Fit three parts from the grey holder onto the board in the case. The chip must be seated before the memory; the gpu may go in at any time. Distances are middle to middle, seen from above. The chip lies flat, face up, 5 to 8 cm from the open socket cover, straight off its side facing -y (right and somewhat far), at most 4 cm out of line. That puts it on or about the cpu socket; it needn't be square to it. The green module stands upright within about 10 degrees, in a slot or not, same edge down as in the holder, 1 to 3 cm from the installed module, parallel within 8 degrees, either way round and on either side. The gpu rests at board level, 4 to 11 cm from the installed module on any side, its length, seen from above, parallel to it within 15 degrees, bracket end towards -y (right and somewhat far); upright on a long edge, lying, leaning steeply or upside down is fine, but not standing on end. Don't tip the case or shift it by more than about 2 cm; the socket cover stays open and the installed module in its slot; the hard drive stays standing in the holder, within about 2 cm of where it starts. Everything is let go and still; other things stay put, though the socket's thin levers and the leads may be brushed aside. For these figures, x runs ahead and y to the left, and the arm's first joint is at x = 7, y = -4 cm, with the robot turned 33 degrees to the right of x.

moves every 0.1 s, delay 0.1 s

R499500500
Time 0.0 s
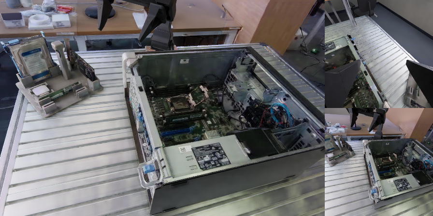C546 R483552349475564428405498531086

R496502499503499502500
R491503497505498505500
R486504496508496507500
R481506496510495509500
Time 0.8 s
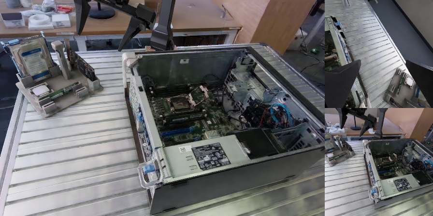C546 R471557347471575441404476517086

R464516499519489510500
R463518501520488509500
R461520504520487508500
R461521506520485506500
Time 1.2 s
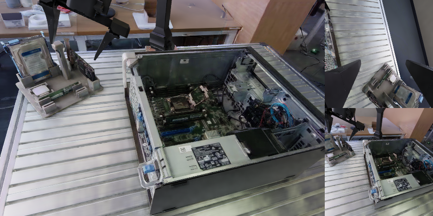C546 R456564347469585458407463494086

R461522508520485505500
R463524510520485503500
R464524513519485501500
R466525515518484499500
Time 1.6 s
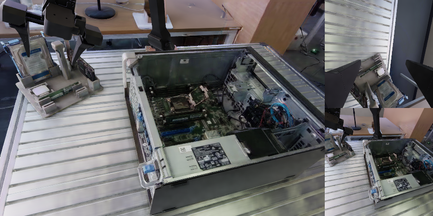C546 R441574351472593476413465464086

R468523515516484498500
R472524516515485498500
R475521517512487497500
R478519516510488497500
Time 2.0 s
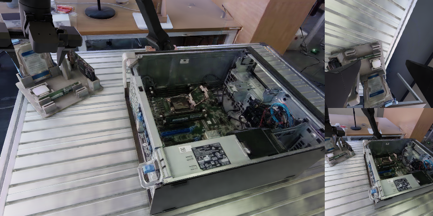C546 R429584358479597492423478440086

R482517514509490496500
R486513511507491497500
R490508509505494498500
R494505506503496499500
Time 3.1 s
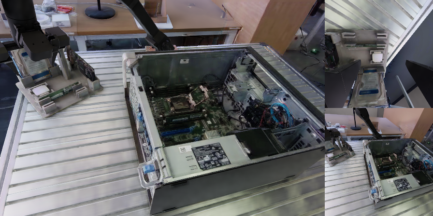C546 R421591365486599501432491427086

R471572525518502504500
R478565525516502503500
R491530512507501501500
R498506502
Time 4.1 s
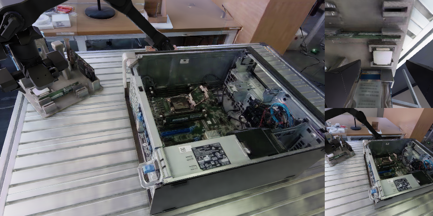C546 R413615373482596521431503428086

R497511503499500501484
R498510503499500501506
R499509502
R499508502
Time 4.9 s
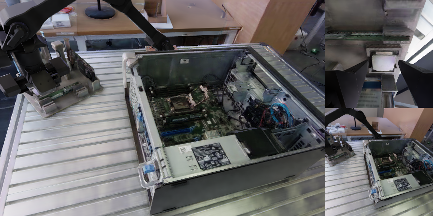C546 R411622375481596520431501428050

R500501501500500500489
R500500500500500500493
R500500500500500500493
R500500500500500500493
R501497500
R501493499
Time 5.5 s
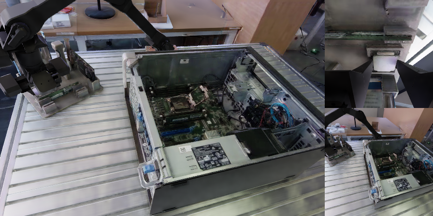C546 R411622375481596520431501428041

R502488497
R503485497
R503484497
R503487497
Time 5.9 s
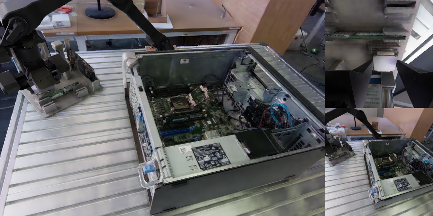C546 R412618374481596520431501427041

R501492498
R500497499
hold
hold
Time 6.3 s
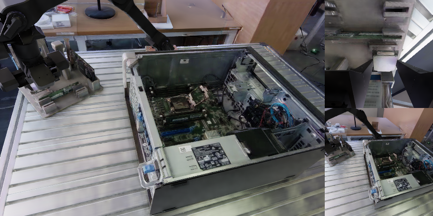C546 R413615373481596520431501427041

hold
R502497497
R508492493498501501490
R517485485496503502490
R527479479495504502490
R536472473493505502504
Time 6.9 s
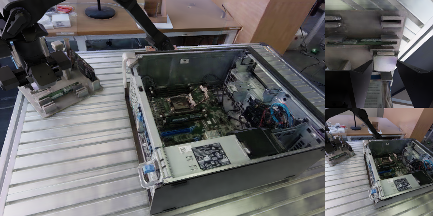C546 R417611369479596517429497429040

R545468472491506502500
R552465473490507502500
R559463475489507502500
R565462479489508501490
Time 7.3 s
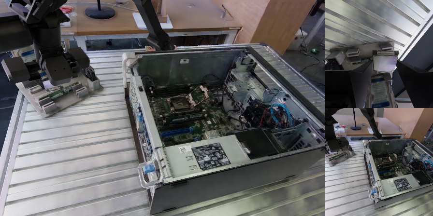C546 R435598358477597507424487436040

R568463485488508499490
R569463491487509498504
R569465498488508497500
R567468504489508496500
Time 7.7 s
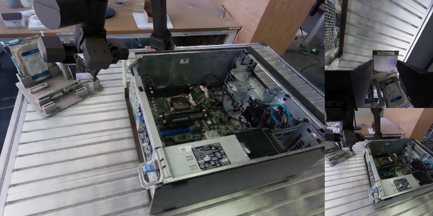C546 R463582351477597494417477448040

R564471510489508494490
R559475515490508493490
R553478518491507493490
R545482520493506494504
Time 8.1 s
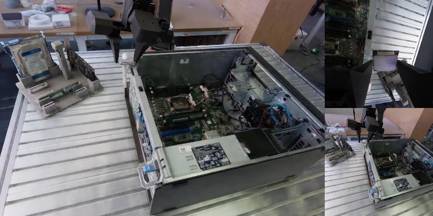C546 R485572354482597483412476460040

R536486519494505494500
R528489517496504495500
R520492513497503496500
R511496508498502497490
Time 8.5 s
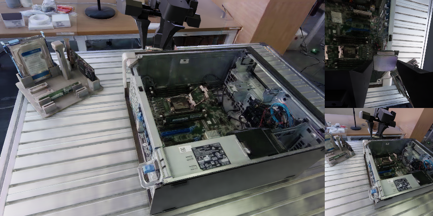C546 R502565361488596475407480469040

R504499504
R501500501500500500504
hold
hold
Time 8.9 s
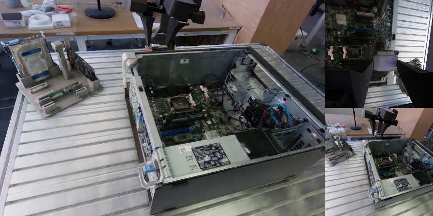C546 R504564363489596474406482470040

R500500500500500500490
hold
R507514496504501498490
R526551491515502495504
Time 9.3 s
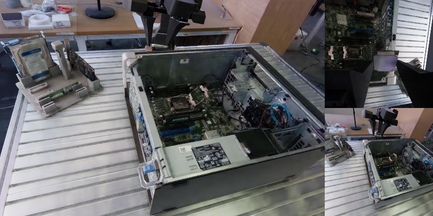C546 R504564363489596474406482470040

R547592496527503495500
R557613514534505497500
R549602531532506501500
R530567530522505503490
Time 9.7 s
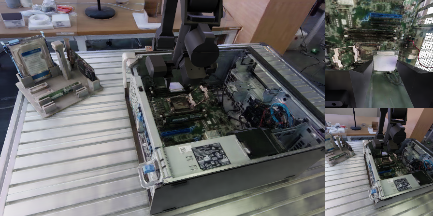C546 R522600365494599511404497471040

R512528515509502502490
R503506504502500500504
hold
hold
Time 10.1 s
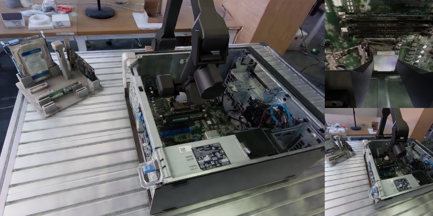C546 R528612370493597524403499474040

R499500500500500500490
hold
R501506501500500500504
R501511500
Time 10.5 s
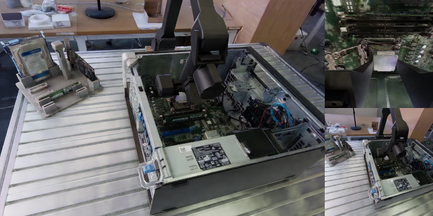C546 R527612370493597525403500474040

R500511500
R500511500500500500490
R501511501
R501508500
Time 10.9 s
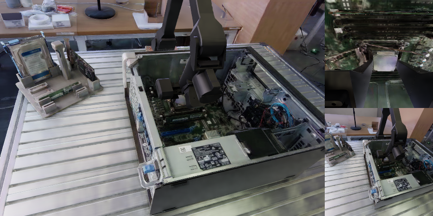C546 R528616371493597525404500474040

R501506500500500500504
R500506500
R500504500501500500514
R500501500500500500510
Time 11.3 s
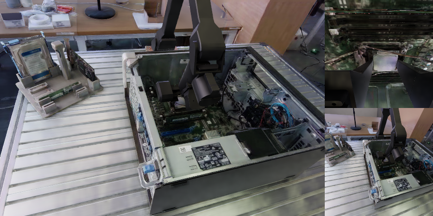C546 R528618371493597525404499473042

R501500499500500499506
hold
hold
hold
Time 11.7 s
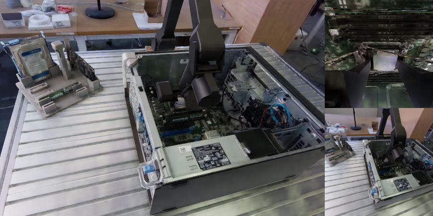C546 R528618371493597525404500474049

hold
R500496499
R500491499
R500487499
R500485501
R500484501
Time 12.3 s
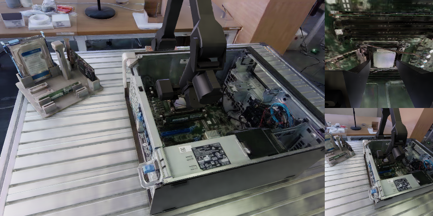C546 R528616370493597525403500474049

R500484501
R500490501
R500496500
hold
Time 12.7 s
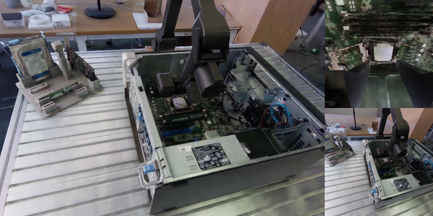C546 R528610371493597525403500474049

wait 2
R495488493496502499500
R477456479485506497500
R454419471473511497500
R439397481466514499500
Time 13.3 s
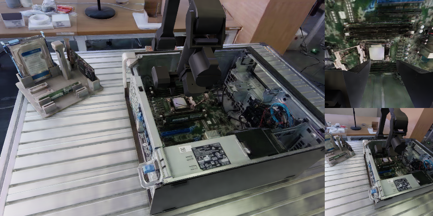C546 R522599365497599512402499480049

R440402500469514502500
R459432510479509503500
R483471507491503502500
R496495502
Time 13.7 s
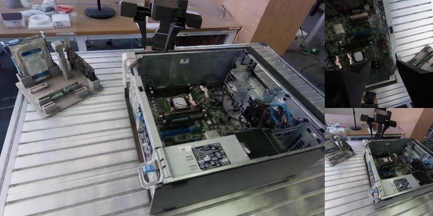C546 R503567364494597478400493496049

R500501501
hold
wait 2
R496502498500502500500
R484508492502506499500
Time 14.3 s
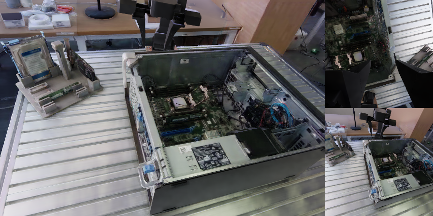C546 R502566364493597476400492496049

R467516483504512499500
R450525478505517498500
R435533480506521498500
R421541487507524497500
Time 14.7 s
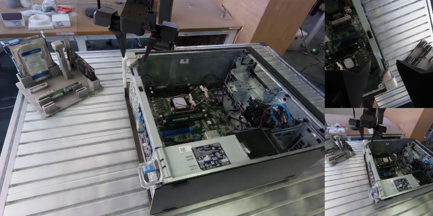C546 R486574358491598484401494515049

R412548496507526496500
R410552509506526495500
R414554521506525495500
R424552528505523495500
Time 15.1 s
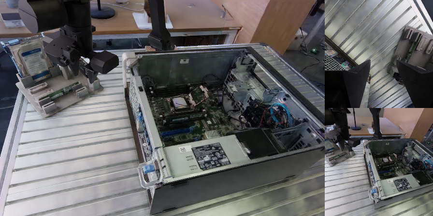C546 R452594360494600496412496548049

R437546531504519495500
R454536528502515497500
R473521519501509498500
R491509508501503499500
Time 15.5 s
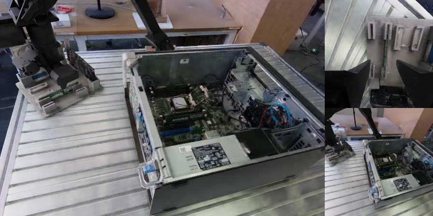C546 R429611372499600502427498568049

R498502500
hold
hold
hold
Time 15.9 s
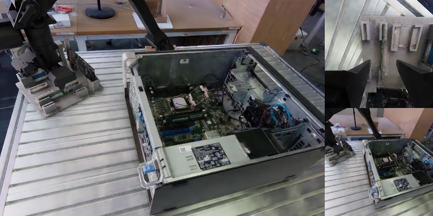C546 R428612373500600502428498569049

hold
R500506500500500500489
R500512500500500500489
R500512500
R500511500501500500492
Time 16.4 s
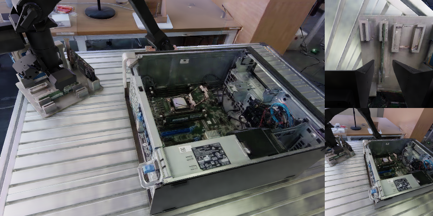C546 R428615373500600502428498569037

R500511500501500500486
R500509500
R501506501500500500489
R500505500500500501487
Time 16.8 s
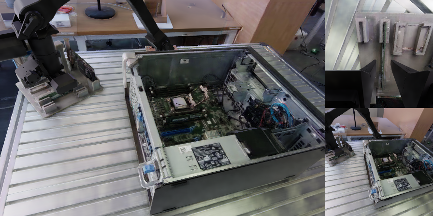C546 R428619373500600503428498569020

R500503501501500500486
R500501500500500500487
hold
hold
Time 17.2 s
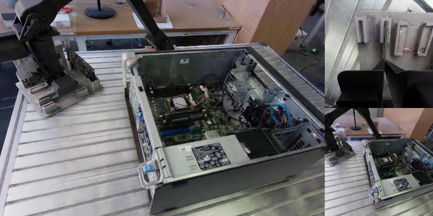C546 R428620373499600503427497569000

hold
hold
R500496500
R500491500
R500485499
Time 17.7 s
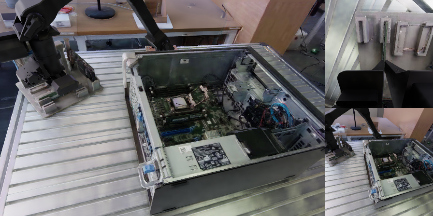C546 R428619373499600503427498569000

R499484500
R500484499
R500485499
R500489500
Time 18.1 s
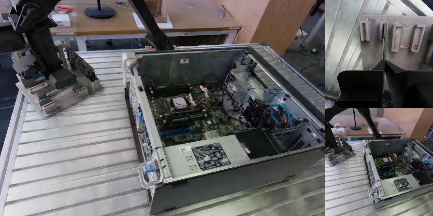C546 R428614373500600503427498569000

R500494500
R499498500
hold
hold
